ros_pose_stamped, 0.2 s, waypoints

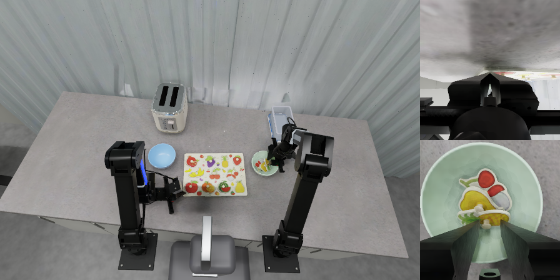R 385 -278 43, 0 24 -97, 100 7 1, 25. L 226 123 16, 23 -80 -56, 96 27 1, 0. Camera -104 19 1037, 52 -1 -86, 2 -100 2
right_pose: {position: {x: 0.3845, y: -0.2781, z: 0.0433}, orientation: {x: -0.675, y: -0.728, z: -0.088, w: 0.085}}
right_gripper: {position: 0.0254}
left_pose: {position: {x: 0.2265, y: 0.1229, z: 0.0163}, orientation: {x: 0.534, y: 0.702, z: -0.281, w: 0.377}}
left_gripper: {position: 0.0000}

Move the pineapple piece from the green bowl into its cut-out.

right_pose: {position: {x: 0.3811, y: -0.2809, z: 0.0386}, orientation: {x: -0.680, y: -0.725, z: -0.075, w: 0.087}}
right_gripper: {position: 0.0243}
left_pose: {position: {x: 0.2243, y: 0.1302, z: 0.0060}, orientation: {x: 0.536, y: 0.719, z: -0.262, w: 0.356}}
